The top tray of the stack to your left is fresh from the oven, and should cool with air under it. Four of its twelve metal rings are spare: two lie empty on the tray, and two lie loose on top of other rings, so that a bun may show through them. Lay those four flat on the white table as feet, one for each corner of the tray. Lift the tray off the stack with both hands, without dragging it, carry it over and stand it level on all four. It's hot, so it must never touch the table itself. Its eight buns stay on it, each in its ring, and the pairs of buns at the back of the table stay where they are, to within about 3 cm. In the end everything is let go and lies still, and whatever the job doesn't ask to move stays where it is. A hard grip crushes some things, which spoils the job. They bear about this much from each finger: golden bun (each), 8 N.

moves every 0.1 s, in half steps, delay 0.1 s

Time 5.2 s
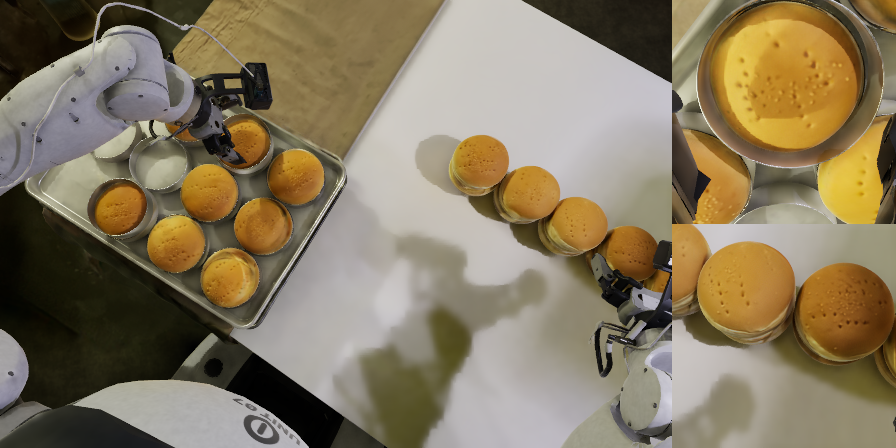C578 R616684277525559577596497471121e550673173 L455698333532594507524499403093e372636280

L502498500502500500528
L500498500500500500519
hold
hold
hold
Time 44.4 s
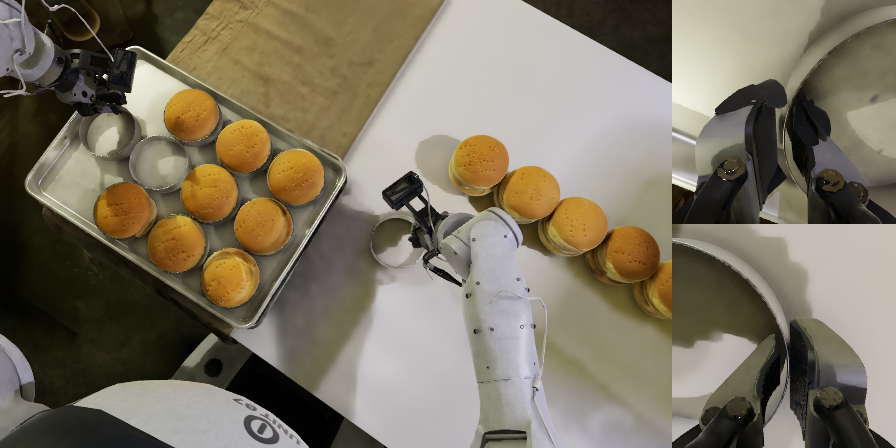C578 R538733301477592532578498562004e557658204 L391716353529596500497501400004e378602294

R500494498 L498490500
R500484498 L498478498
R500468502 L502454500
R501454504 L504438501
R501448506 L507430505
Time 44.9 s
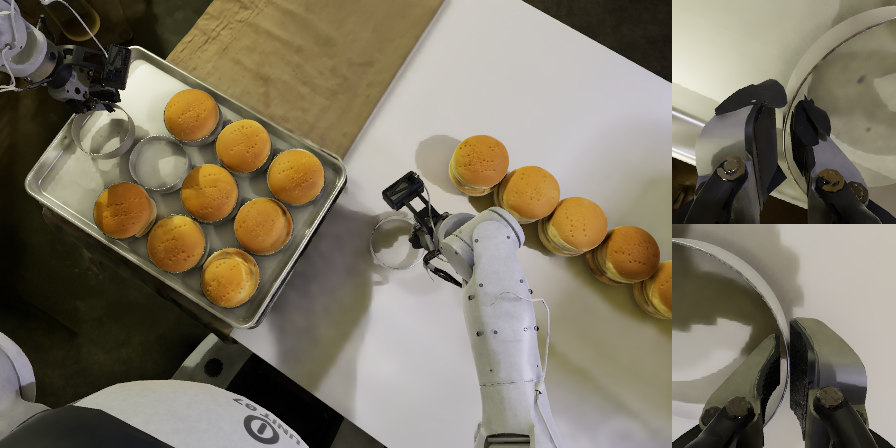C578 R538729300477592531578499562004e558657203 L390709353528596499497500400004e375599292

R501448506 L507428505
R501458504 L506444503e486470485
R503468505 L508460503e497472493
R501482504 L504480501
R501492504 L504490503
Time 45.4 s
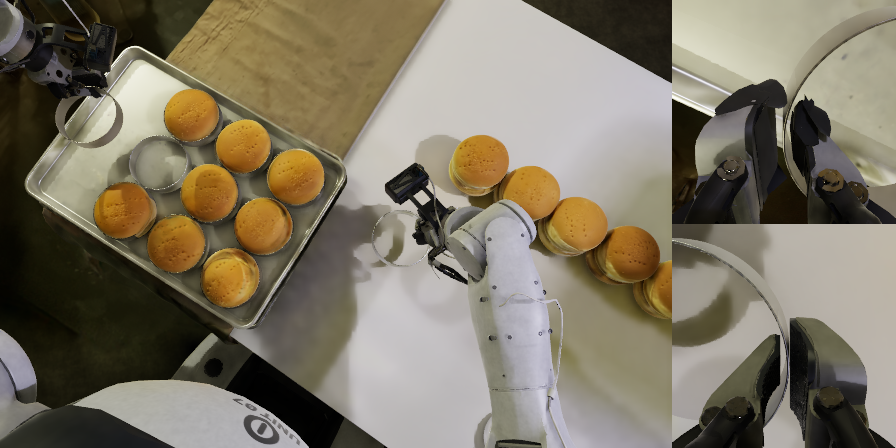C578 R538721300477592531578498562004e560656203 L390697353529596500497501400004e370593288

R500496502
R500496502
R500496502
R502496502
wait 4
R512500492 L515500494
R525500486 L528500491
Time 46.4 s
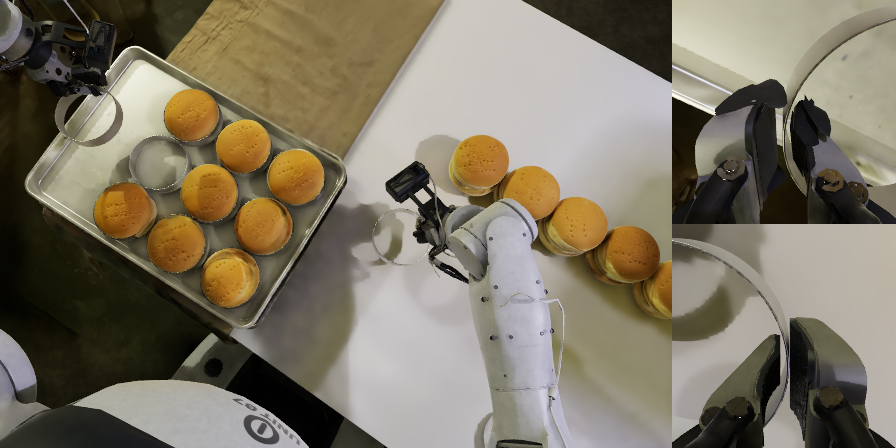C578 R539720300477592532578498562004e562656201 L391697353528596500497500400004e371592288

R545502473 L550500482
R554502467 L561502476e510476502
R561504462 L571500474e517470507
R559502463 L566500473
R559502461 L568500473
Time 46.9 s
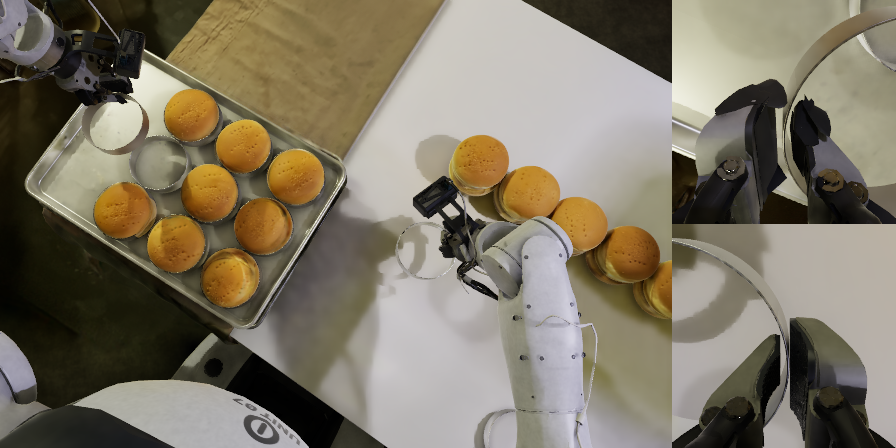C578 R553720292477592531578498562004e567654194 L406697348529596500498501400004e373587288

R561502464 L568500471
R561504462 L569500473
R561504462 L569500473
R561504462 L569500473
R561502464 L568502471
